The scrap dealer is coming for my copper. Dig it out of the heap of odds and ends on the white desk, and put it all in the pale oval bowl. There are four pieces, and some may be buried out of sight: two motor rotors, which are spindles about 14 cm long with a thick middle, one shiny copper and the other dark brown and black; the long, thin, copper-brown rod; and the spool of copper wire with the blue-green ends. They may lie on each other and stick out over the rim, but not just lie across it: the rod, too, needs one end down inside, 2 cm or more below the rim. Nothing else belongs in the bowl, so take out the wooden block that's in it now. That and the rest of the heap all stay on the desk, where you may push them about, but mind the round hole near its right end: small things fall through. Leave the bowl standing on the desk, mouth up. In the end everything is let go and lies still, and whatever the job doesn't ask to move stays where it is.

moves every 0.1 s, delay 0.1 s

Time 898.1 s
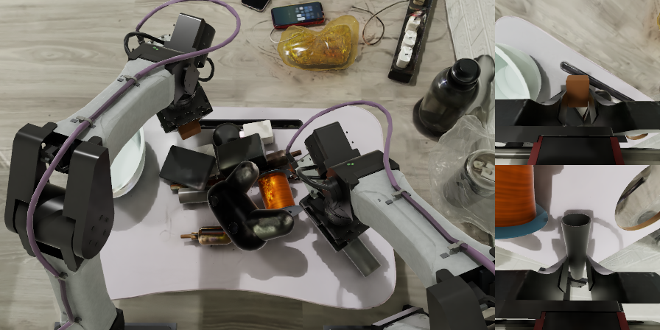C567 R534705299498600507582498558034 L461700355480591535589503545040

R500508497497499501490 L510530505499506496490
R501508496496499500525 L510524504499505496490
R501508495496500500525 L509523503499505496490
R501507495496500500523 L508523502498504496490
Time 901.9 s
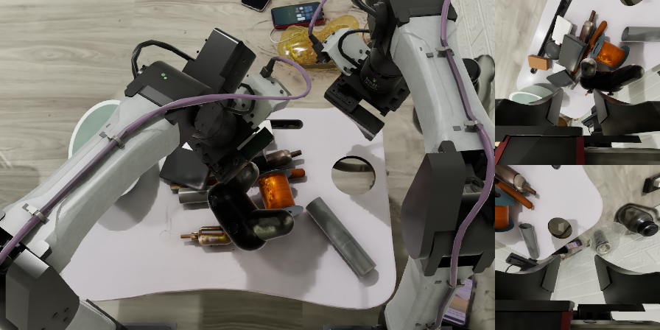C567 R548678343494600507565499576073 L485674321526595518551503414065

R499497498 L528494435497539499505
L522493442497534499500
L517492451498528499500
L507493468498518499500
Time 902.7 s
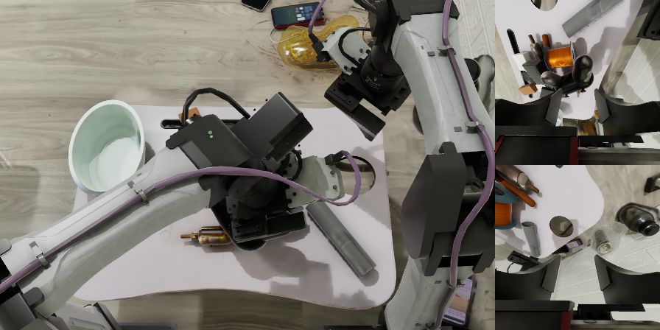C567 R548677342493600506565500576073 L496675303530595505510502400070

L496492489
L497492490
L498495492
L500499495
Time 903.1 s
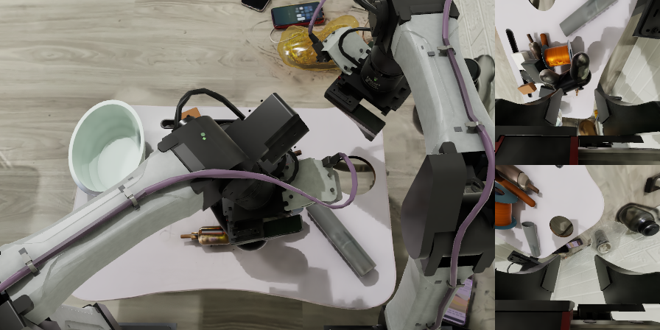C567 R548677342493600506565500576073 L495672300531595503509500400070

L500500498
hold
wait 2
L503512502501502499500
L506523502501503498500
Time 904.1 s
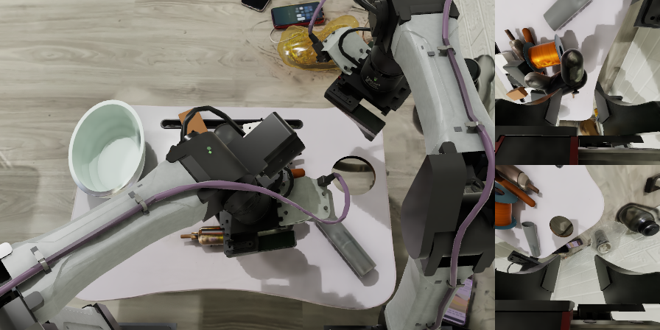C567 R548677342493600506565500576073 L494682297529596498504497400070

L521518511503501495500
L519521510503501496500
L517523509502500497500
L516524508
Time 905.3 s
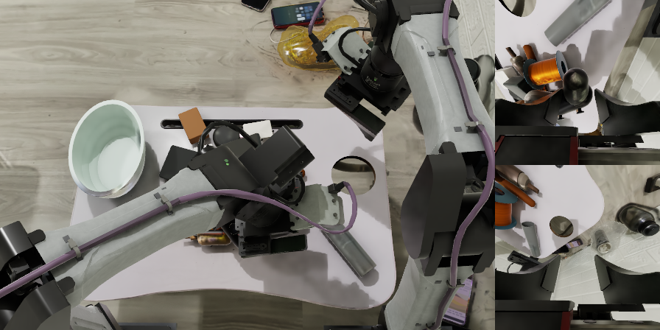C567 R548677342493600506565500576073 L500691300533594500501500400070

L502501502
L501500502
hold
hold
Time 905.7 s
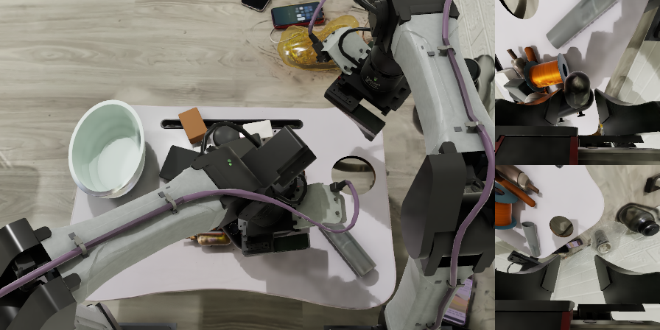C567 R548677342493600506565500576073 L501691300534594501502500400070

hold
L499500500500500501460
L499500500500500501460
L499500501500500501460
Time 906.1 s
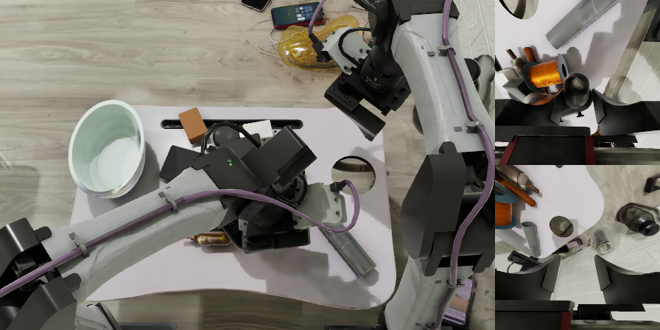C567 R548677342493600506565500576073 L501691300534594501503500400059

L499500501500500501460
L499500501500500501460
hold
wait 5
L499488500
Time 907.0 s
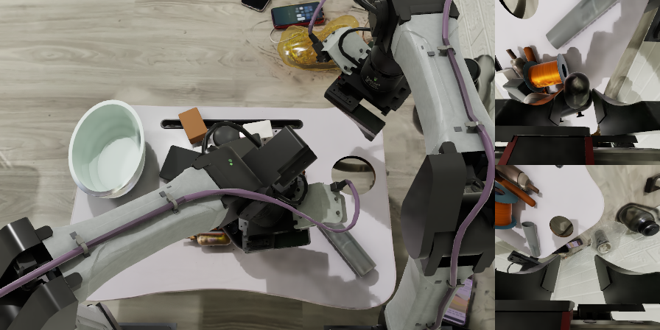C567 R548677342493600506565500576073 L501691300534594501503500400059

L498477500
R490500501500496500500 L497463499500500501490
R480499500500492500500 L495452499500499501490
R460498500499485501500 L480443493499495505490
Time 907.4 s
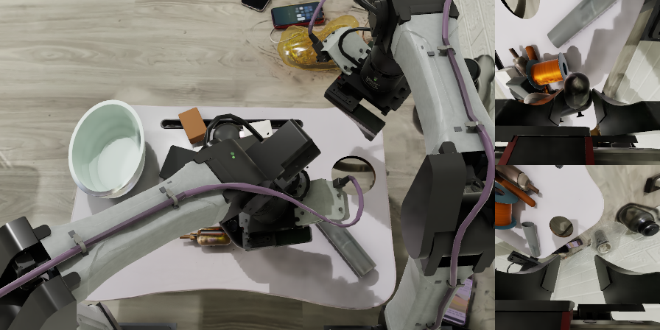C567 R547677342493600506564500577073 L501685300532595500503499400059

R443497500499479501500 L464439487496492509490
R430495500499474502500 L438455478494489514460
R426494496498471502500 L418471473493487516460
R426494492496471502505 L403487470493486517460
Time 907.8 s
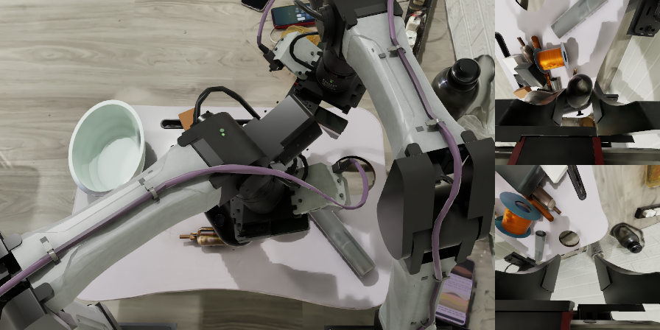C567 R525677345490599507543498590073 L492672298525597497509494401053

R427494489494470501505 L399498468493487517460
R428495487495470501500 L404503468493489517490
R429496486497469501500 L411505471494492516490
R439503483496469500500 L427503475495496513490
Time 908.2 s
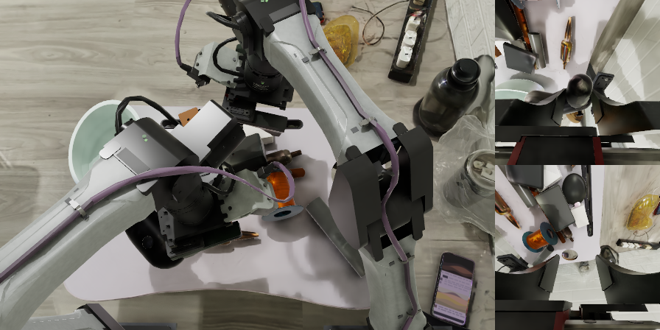C567 R498676346486599505512497599078 L464674290511599491528489405053

R447510483495468499500 L440501478496498511490
R469522484492473497500 L461498483498501507490
R486530485491478495500 L475497486499503505490
R500521486492486496500 L484496488499503503490
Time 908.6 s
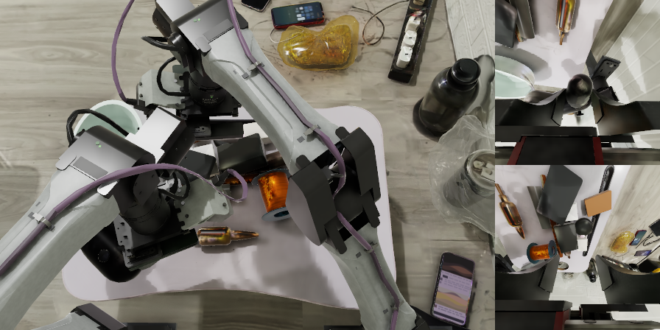C567 R482681343485599499483499599078 L453675288505599489532488406053

R505511488493491497500 L487496488499502503490
R505505490495495498500 L487496488499502503490
R505504490495497498500 L487496488499501503490
R505504490495498497500 L488496489499501503490
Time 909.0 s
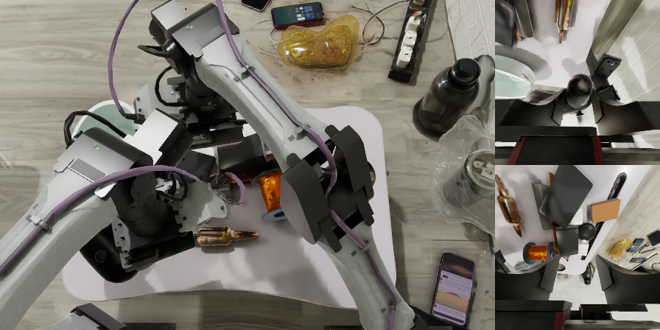C567 R482683343486599497478500597078 L452675287504599489530488405053

R505504490495498497500 L492497493
R506504490495498497500 L495499496
R505503492496499498500 L498500499
R504503494497500498500
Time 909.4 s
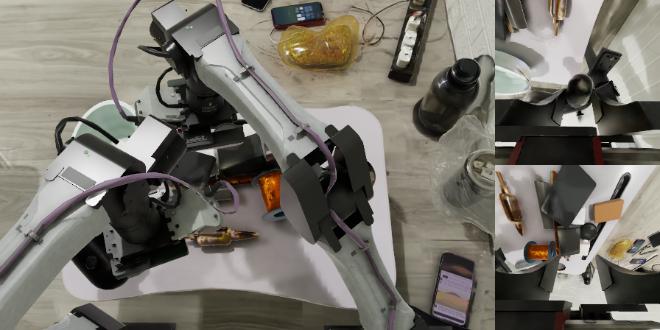C567 R482684342487599494476503597078 L449674285502599488530488405053

R502502496
R501501498
hold
hold
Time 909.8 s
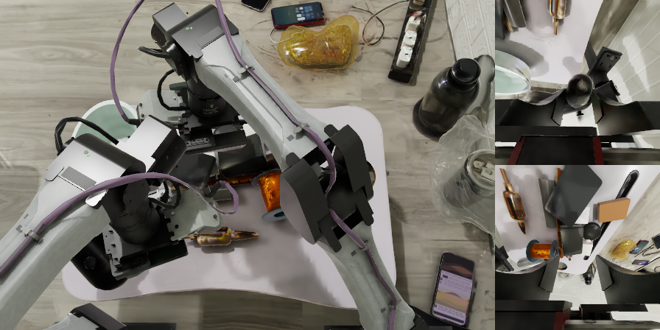C567 R483684341488599492476505597078 L449674285501599488530488405053

hold
R500511497498500498500 L498512501501501500490
R501521494495500495500 L496523502501502500490
R501528492493501493500 L493538503501504499490
R499530492492501492500 L494545510504506497490
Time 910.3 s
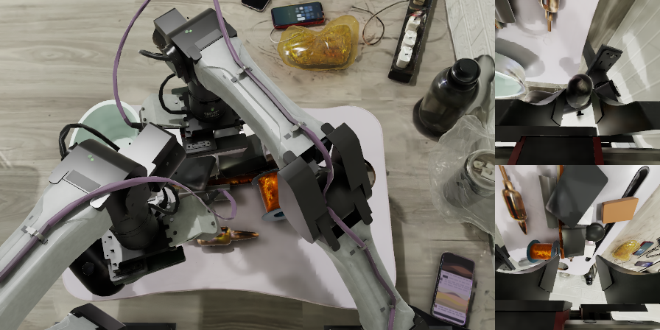C567 R484689339492599488476510597078 L446680282499599483530484406053

R499523492495501494500 L496546515506507496490
R498515494498501496500 L499544518508508496490
R498508496500501498500 L503536520509506496490
R497510499500501498500 L505529519508504496490
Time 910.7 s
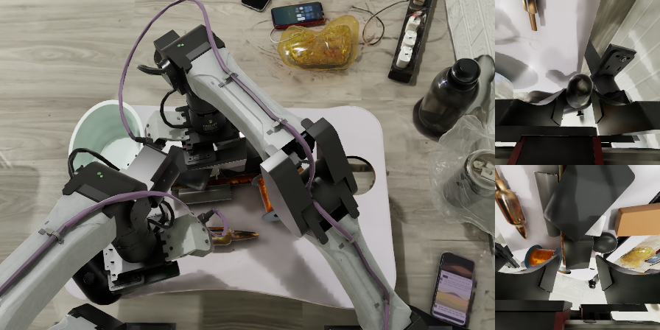C567 R485697336498598480477520595078 L443694281498598482524483405053

R496512501 L506525518507502496490
R495515501 L506524516506502497490
R495512502 L506518513505501498490
R493506505504500501500 L506511512504501498490
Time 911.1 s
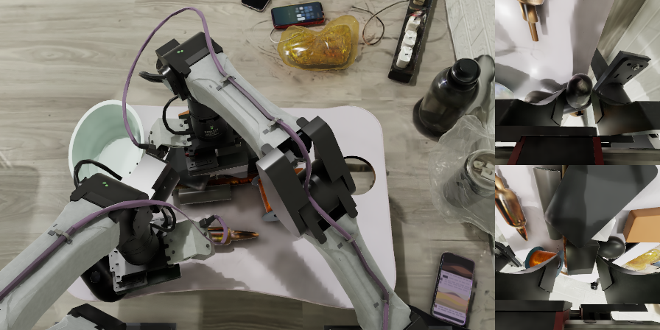C567 R486702334501597476478523595078 L443700282500599485523485404053

R492501507505500502500 L506506512504501498490
R492499507505500502500 L505505510503501499490
R492499507505500502460 L504505509503501499525
R492499507505500502460 L504504508503500499525
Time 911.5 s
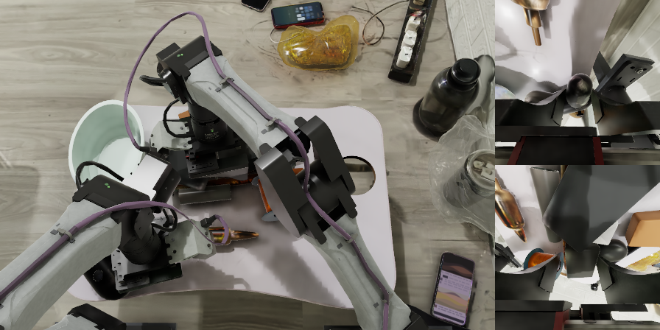C567 R485702335500598478477521595063 L443701284500599487522487403065

R495498504503501501460 L505504507502500499523
R498497503502501500460 L504503505
R500497502502501500460 L503502503
R500497502502501500460 L502501502
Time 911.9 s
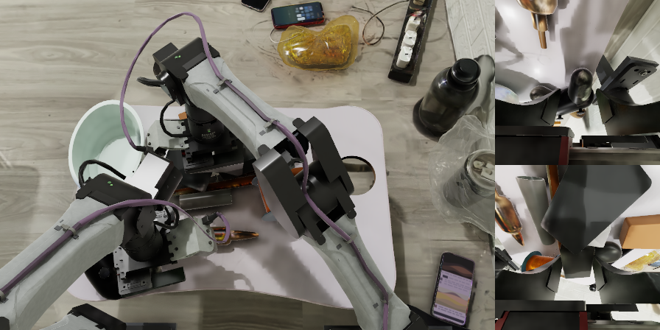C567 R484703335499598479478520595061 L444702285500599488522488403077

R500497502 L502500501
R501497502
R500497501
R500497501
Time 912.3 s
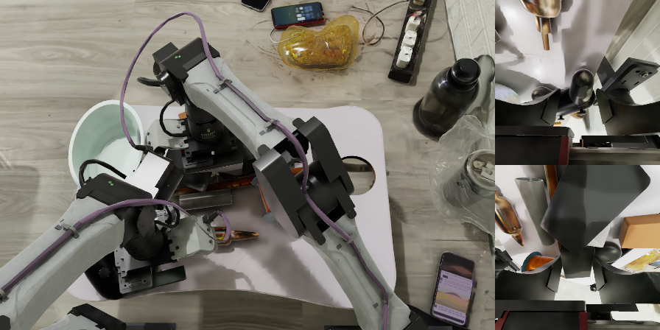C567 R483703335499598480478520596061 L444702285500599488522489403077

R500497501
R501497501
R501498501
R501498501
R500498501
R500498501
R500498501
R500498501
R500498501
R500498501
R500498501
R500498501
R500498501
R500498501
R500498501
R500498501
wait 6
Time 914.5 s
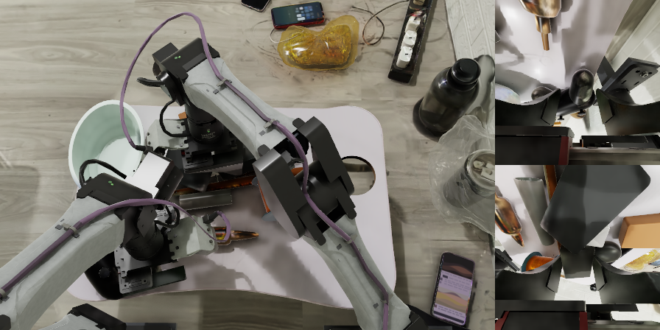C567 R484703335499598480478519596061 L444702285500599488522489403077

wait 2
R501488502 L500486500
R503478503 L500472500501501499500
R506464507502502502490 L504451501502504498500
R510455506504505504490 L507436499503507496500
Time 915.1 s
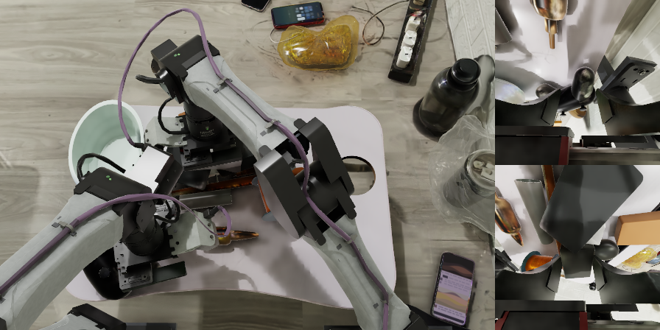C567 R482699338497599484478515596061 L445695288501600491522491403077

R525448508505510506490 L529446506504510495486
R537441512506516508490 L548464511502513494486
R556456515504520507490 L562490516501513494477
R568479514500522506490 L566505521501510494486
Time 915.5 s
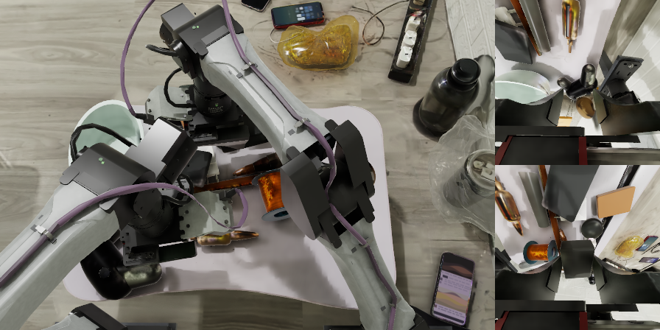C567 R490681345487599497488501599059 L458680294505600498507497400059

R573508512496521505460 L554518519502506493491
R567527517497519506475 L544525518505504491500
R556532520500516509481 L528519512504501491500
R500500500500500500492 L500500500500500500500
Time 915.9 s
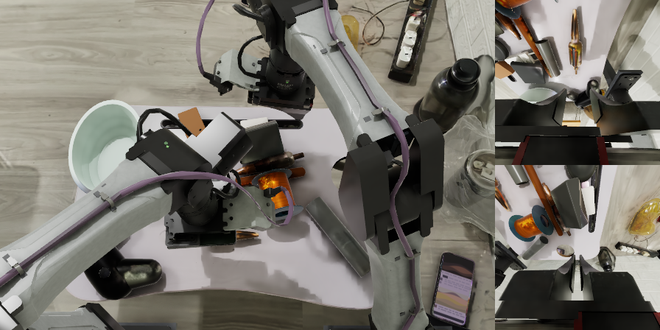C567 R519682347487599497513505599000 L470685300507600499501499400050

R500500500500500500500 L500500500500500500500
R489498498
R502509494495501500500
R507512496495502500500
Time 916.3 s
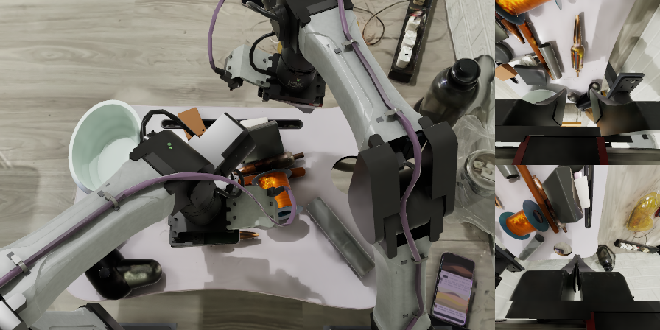C567 R517679349486599502512500599000 L469685299507600499501499400050

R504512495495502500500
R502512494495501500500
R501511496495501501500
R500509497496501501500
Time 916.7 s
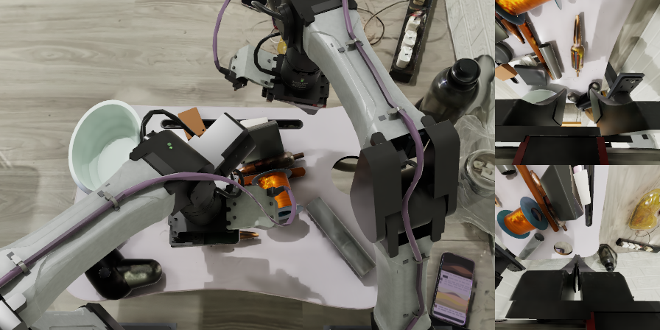C567 R518680348487599500513501599000 L469685299507600499501499400050

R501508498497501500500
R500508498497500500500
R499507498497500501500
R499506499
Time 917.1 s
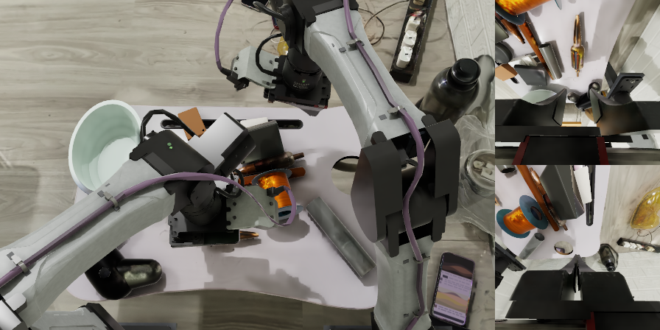C567 R519680348487599500513502599000 L469685299507600499501499400050

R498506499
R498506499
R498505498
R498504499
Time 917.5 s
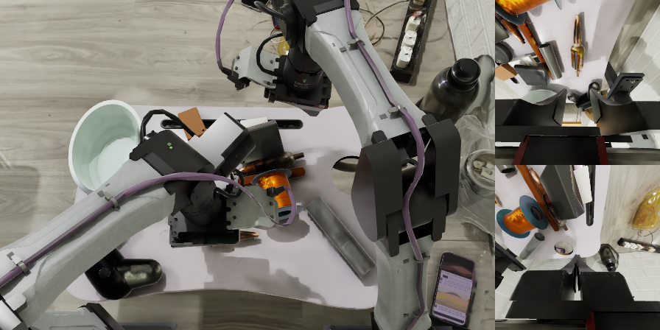C567 R519681348486599499513503599000 L469685299507600499501499400050

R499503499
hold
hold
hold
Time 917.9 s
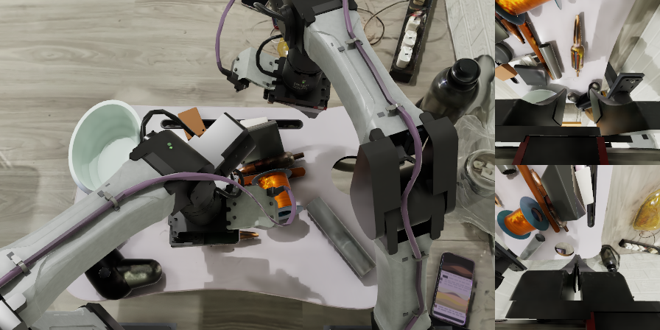C567 R519682347486599498513504599000 L470685299507600499501499400050

hold
R489500500501508498500 L504510501500500498500
R479500501502517497500 L507520501
R468501503503527496500 L510531500500500497500
R459499507506532494500 L512539498500500496500
R456495512509536494500 L512537498500500496500
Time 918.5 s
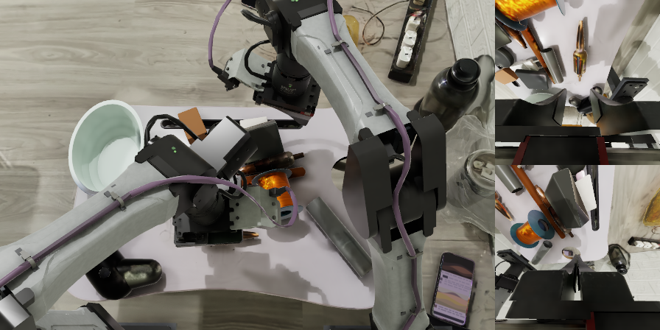C567 R511684345488599496531507595000 L471692300508600501501501400050

R458493514510539493500 L513531500500500495500
R461494511511541493500 L512525500500500495500
R464496506510542492500 L510523499499500496500
R467499496508542491500 L507522496498500497500
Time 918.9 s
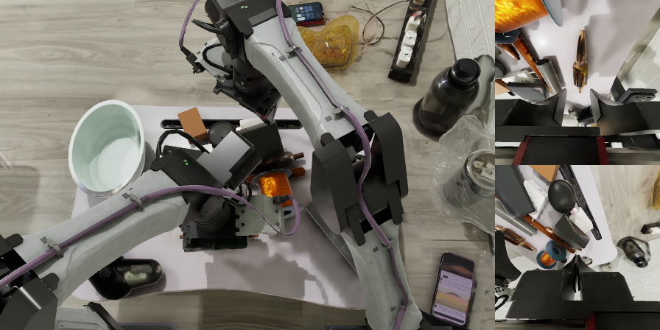C567 R497685346494600505561500579000 L473699301511599502500502400050

R468499493508542491500 L506522495498500498500
R471501488508542491500 L505522494
R473503485508543491500 L505522494
R476503484509540491500 L504517494
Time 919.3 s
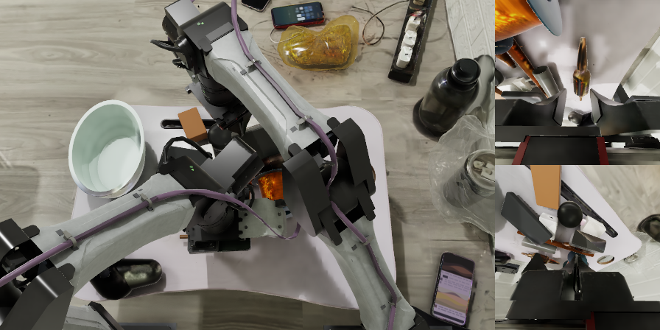C567 R485688340505600508588492548000 L474705301511599503500503400050

R478503485509538492500 L503511494497500499500
R487499493508527494500 L502507494497500499500
R494496500508518495500 L501506493497500499500
R501493506507510496500 L501506493497500499500
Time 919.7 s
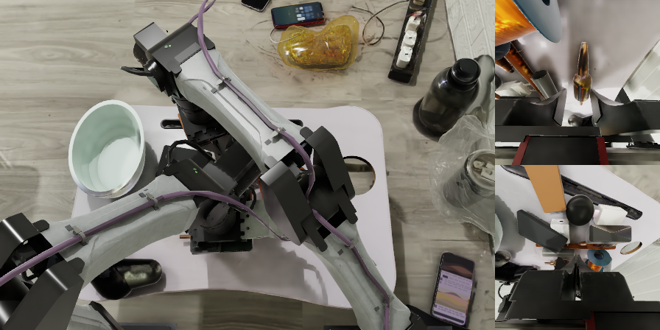C567 R479690335511599508596488527000 L475706302512599503501503400050

R502492507507506496500 L501506493497500499500
R503493508506504497500 L500506493497500500500
R503494508506502497500 L500504494
R503495506505501497500 L500502496
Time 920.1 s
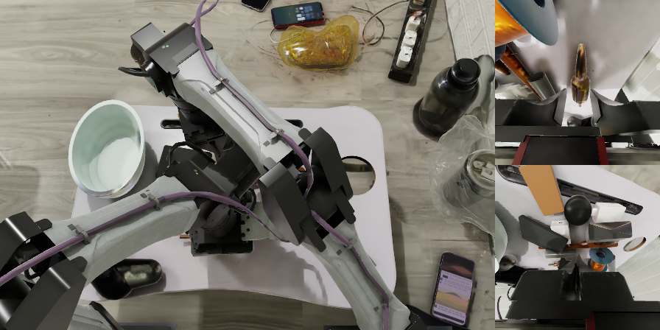C567 R479689336512599511597486521000 L475707300512599501501501400050

R502497504503500498500
R501497502
hold
hold
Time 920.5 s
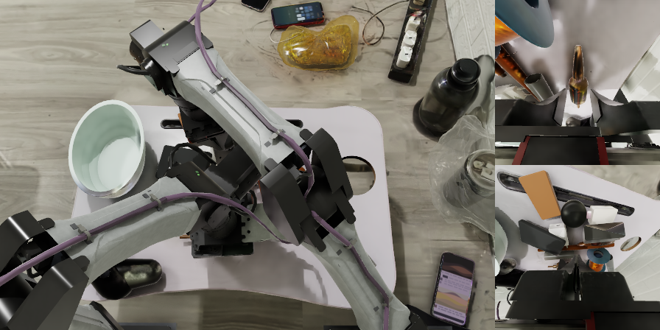C567 R480689338514598514597483520000 L475707300512599500501500400050

hold
hold
R501511502498499498500 L499500500500500500460
R503523505497498495500 L499500500500500500460
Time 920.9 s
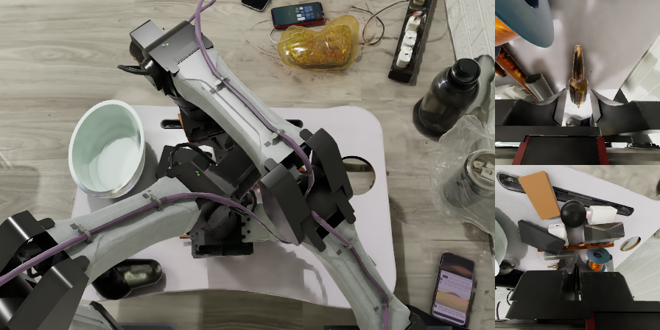C567 R480689338515598513596483520000 L475707300512599500501500400035

R504530506496497494500 L500500501500500500465
R506532505496497494500 L499500501500500500467
R505525505498497496500 L499500501500500500467
R504520505 L499500501500500500467
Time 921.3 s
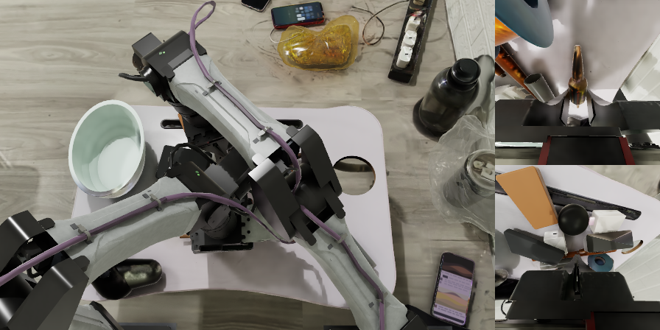C567 R481698338521597509595478522000 L475707300512599500501500400034

R508517506
R512516508
R513507512503498502500
R514498516505499504500
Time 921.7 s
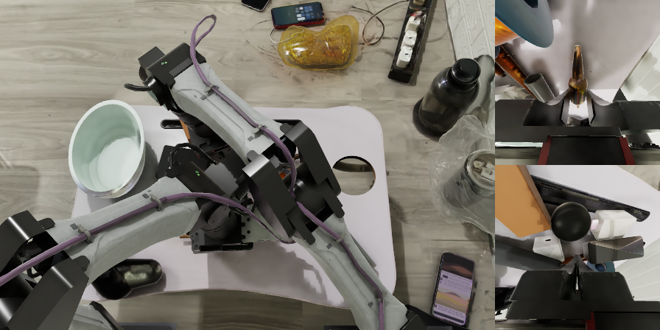C567 R485705336525597505593474525000 L475707300512599500501500400034

R520491519507499505500
R525486519507499505500
R531484520506499505500
R535485521506500504500
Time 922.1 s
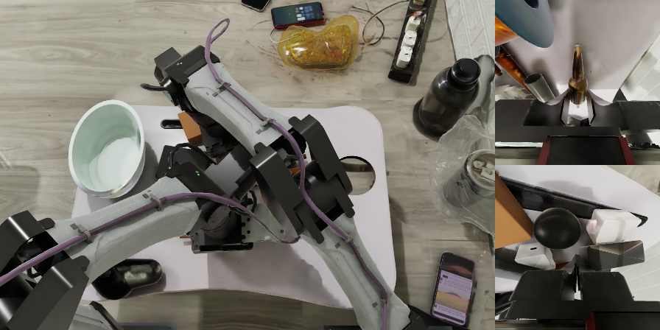C567 R491706338524597505594476525000 L475707300512599500501500400034

R536487520506499503500
R535487519506499503500
R535487518506498503500
R536487518506498503500
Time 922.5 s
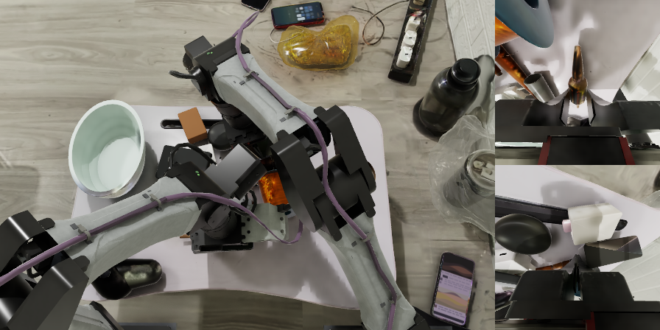C567 R500706341523597505594477524000 L475707300512599500501500400034

R536487517506498502500
R535486517506498502500
R525486515506498502500
R517487513507498502500
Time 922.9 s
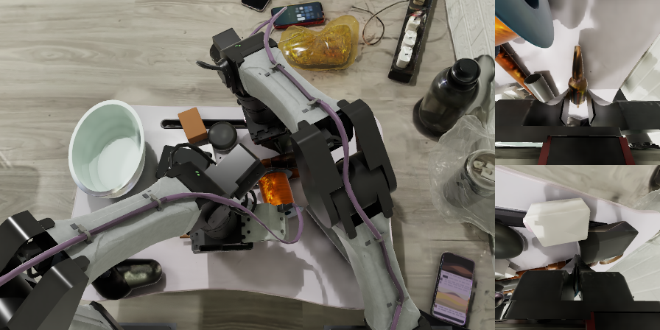C567 R509706343522597504594478524000 L475707300512599500501500400034

R510487512507498501500
R507488510507499501500
R507488510507499501500
R507488510507499501500
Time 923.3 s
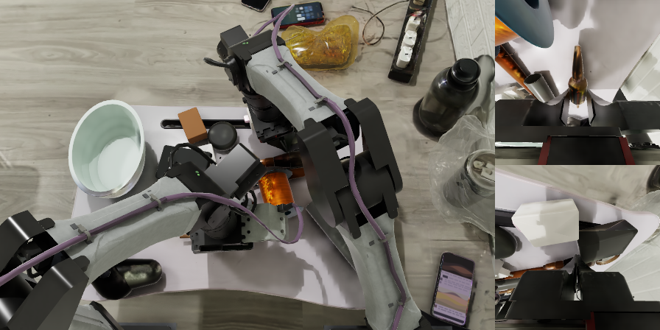C567 R510706344522597505594478525000 L475707300512599500501500400034

R506488510506500501500
R505490510505500501500
R502495507503500501500
R500499503
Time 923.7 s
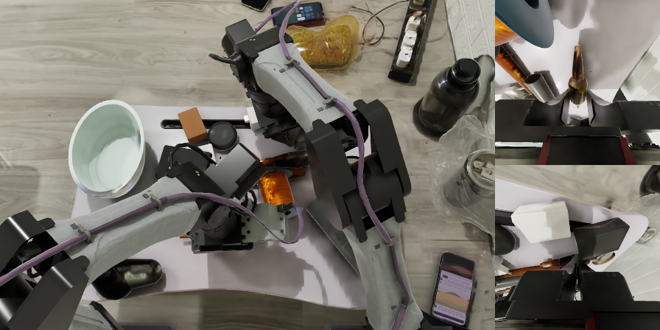C567 R512703346521597509594477524000 L475707300512599500501500400034

R498500501
R498501501
R498501500
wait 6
R495500505500500500514 L501489500
R490500511500500500506 L500479500
R494500513500500500505 L501461500501491500490
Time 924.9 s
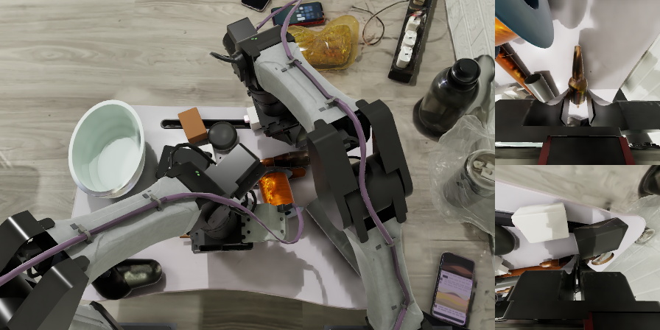C567 R511702347520597511594478524009 L475707300512599500500500400034

R501504511 L502444501502482500490
R513514497494500497500 L502427503503472499490
R522517492492500497500 L499417502504465499490
R526518489492500497505 L488422501503461501490
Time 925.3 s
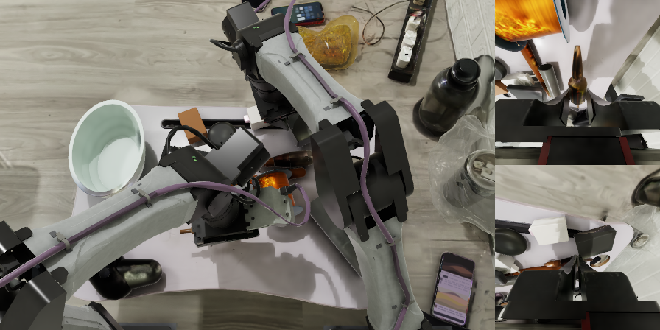C567 R513699352519597515595478523003 L479692302515599503517500401034

R526515489494500498505 L478429501501458503490
R500500500500500500500 L500500500500500500490
R500500500 L500500500500500500490
R498501501 L502505498500504500490
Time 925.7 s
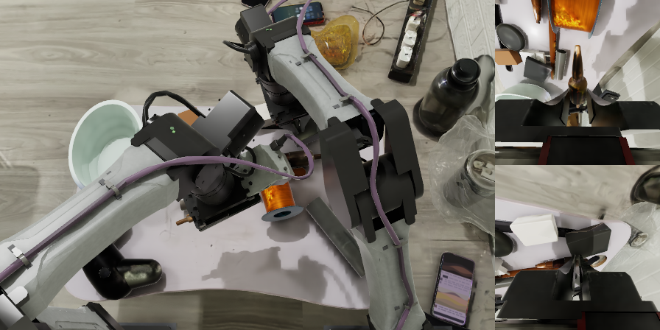C567 R516700351519597515595478522006 L477685302513599503533499406034

R497501500 L505490503502499498490
R496502500 L506488505504499497490
R496502500 L506488506504499497490
R496489500 L502476508504492497490
R496476501 L497464511504486497490
